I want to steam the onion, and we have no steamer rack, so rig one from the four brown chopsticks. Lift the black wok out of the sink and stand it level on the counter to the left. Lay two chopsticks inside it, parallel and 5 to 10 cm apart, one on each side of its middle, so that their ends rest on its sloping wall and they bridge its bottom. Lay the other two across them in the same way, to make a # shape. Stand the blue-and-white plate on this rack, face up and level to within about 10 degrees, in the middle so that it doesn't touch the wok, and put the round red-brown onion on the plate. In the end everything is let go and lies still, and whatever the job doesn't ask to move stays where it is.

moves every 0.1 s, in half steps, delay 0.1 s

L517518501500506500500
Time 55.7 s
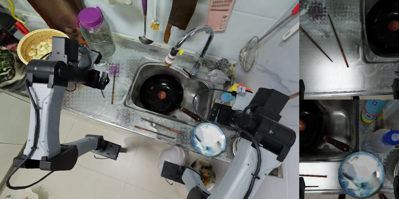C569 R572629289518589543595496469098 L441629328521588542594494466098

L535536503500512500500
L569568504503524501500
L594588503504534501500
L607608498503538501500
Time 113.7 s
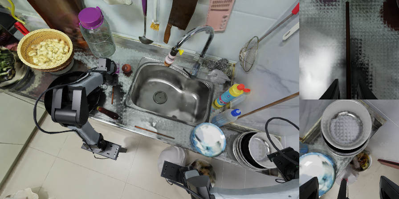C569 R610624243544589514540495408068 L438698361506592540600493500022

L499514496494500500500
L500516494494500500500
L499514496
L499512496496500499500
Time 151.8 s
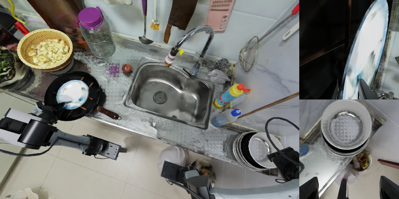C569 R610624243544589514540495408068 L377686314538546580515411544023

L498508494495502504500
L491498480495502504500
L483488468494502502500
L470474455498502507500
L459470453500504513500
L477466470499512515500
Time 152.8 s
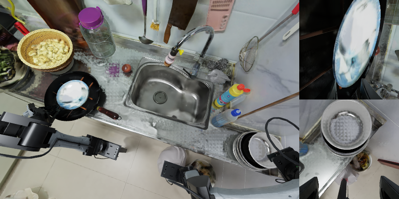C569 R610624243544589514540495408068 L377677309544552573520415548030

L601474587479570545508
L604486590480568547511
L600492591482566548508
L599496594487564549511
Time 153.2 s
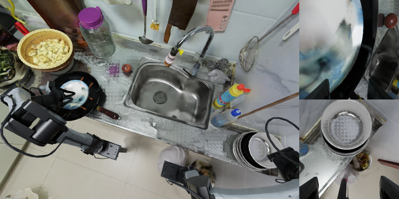C569 R610624243544589514540495408068 L396673325557568546557427537045

L595496597492562551508
L594502599496562552511
L594512604498562551508
L592522604502562552511
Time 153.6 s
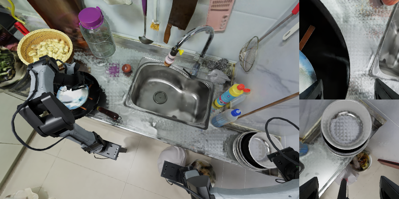C569 R610624243544589514540495408068 L415670343552582523583445509059

L591524609509562552508
L592524611516564549512
L591524615521566550508
L594528616524568547511
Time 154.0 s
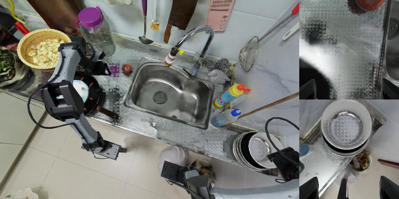C569 R610624243544589514540495408068 L434673361538592512590465475074

L594532618530570545508
L583536605530566539509
L573538594528560535505
L548536568522546528500
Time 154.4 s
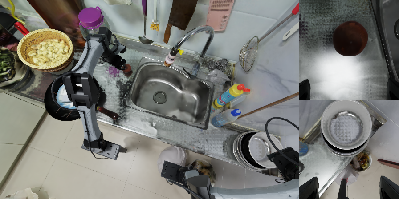C569 R610624243544589514540495408068 L452678380526596514580487441087

L532534551518534522500
L514522529509520516500
L504512520508512510500
L503506514505508509500
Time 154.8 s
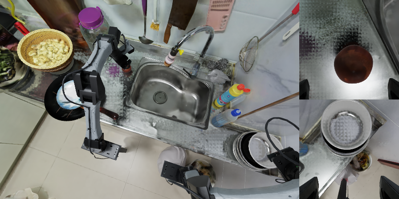C569 R610624243544589514540495408068 L457682387521596517570498429088

L506506511504506507500
L505506509503504508500
L505506509502504506500
L504506507501504504500
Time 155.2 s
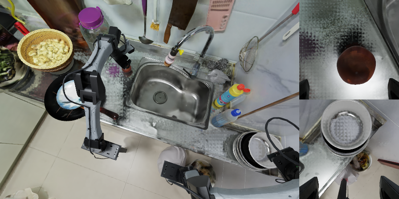C569 R610624243544589514540495408068 L457682388520596519569500428088

L503506503
hold
hold
hold
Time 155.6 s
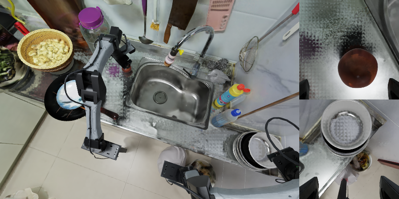C569 R610624243544589514540495408068 L457683388518596519568501427088

hold
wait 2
L504526494494500502500
L508552493488500502500
L507576489482500504500
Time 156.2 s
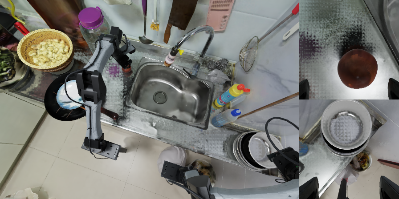C569 R610624243544589514540495408068 L458684388518597518568501426088

L502588487480498504500
L498566488484498503500
L497542491490498501500
L499518496496498501495
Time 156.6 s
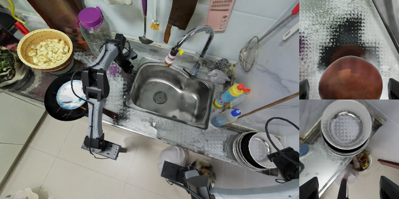C569 R610624243544589514540495408068 L459697386516598508567495426088

L499506498498498501495
L499504498498498501493
L499504498500498500493
L499502498500498500493
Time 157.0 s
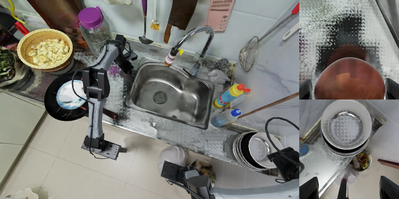C569 R610624243544589514540495408068 L458698386516599506567494426080

L499502498500498500493
L499502498500498500493
L499502498500498500493
L499502496498498501493
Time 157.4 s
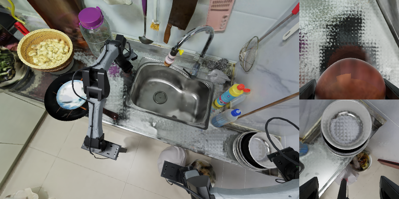C569 R610624243544589514540495408068 L459698386516599507567494426069

L498502494497498499493
L497502497497498499493
L496502495498498501493
L497502497498498501495
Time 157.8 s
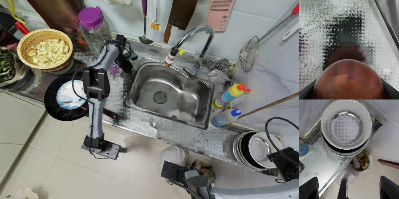C569 R610624243544589514540495408068 L459698387516598507568494426063

L496504495498500501495
L497480499504500499506
L499456503508500497500
L499440504511500496500
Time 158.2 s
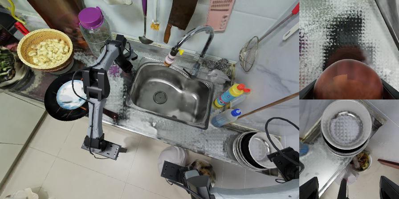C569 R610624243544589514540495408068 L459698386516598507568495427063

L503424509516500497500
L504426511516500497500
L504432511516500497500
L504442511514500497500
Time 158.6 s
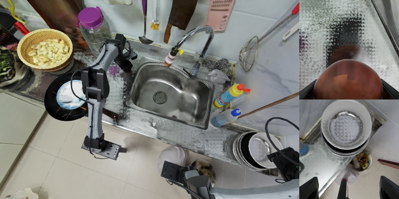C569 R610624243544589514540495408068 L459696386516598508568495427063

L503450509512502498500
L501452510512502498500
L501452510512500498500
L501456510509500497500
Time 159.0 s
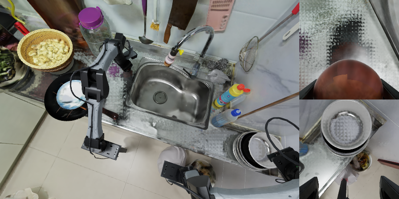C569 R610624243544589514540495408068 L459693386516598510568496427063

L503470508508502497500
L502488506
L502496506
L502496506
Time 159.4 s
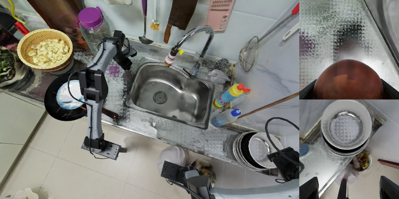C569 R610624243544589514540495408068 L459689387517598513568498427063

L504496505
L504496505
L504496505
L502496506
L503496503
L503500501
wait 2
L489486491500496500500
L475472481500492500500
L439454455500480500500
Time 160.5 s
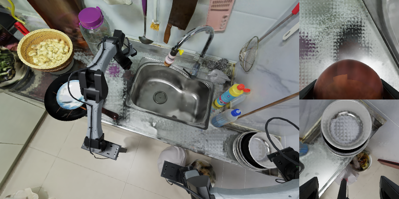C569 R610624243544589514540495408068 L459688387517597514568499426063

L403446429500470500500
L369452411498460501500
L356460403496454501500
L356476396494452502500
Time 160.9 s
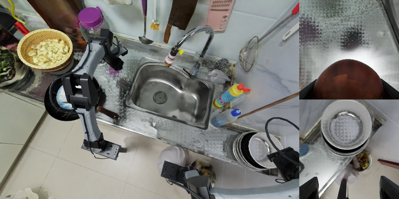C569 R610624243544589514540495408068 L445676377516597520576500435063

L357486394494452502500
L357492392492452503500
L357496392492452503500
L357502392492454503500
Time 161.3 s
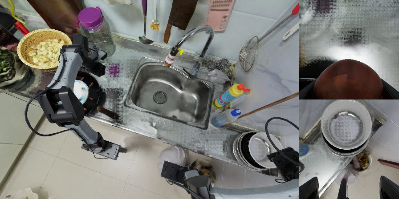C569 R610624243544589514540495408068 L421669361512596525590501456063

L359508387492454503500
L365518387492458501500
L372526389490460501500
L397542406489468499500
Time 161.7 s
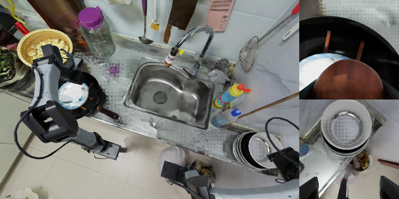C569 R610624243544589514540495408068 L397665345503596529598503481063

L419556422491476497500
L454578444487486494500
L480592458482494489500
L501594472478498484500
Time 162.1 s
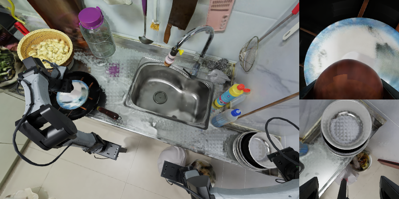C569 R610624243544589514540495408068 L383670335498596529600504495063

L507596477473498482500
L509590476475498481500
L509578476478498484500
L507560477484498489500
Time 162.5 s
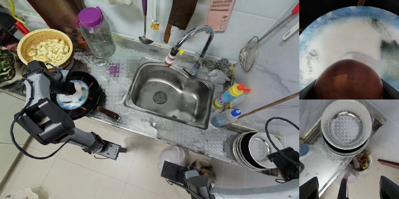C569 R610624243544589514540495408068 L383678334502597523600499495063

L507550477486498490500
L507546477486498490500
L507546477486498490500
L507546477486496490500
L507546477486496490500
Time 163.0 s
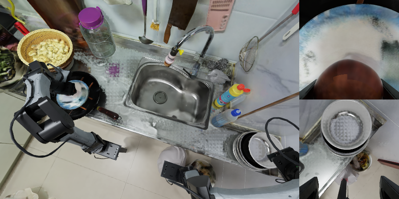C569 R610624243544589514540495408068 L383679334503598521600498494063

L508538479489498491500
L504520488492498496500
L503506495
L501502497
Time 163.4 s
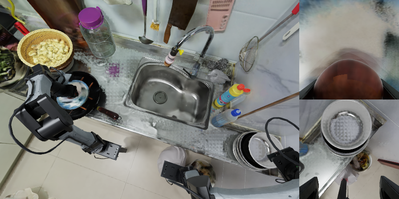C569 R610624243544589514540495408068 L383684332507598516600494496063

hold
hold
L499502498498500501522
L499502498500500500522
L499502498500500500513
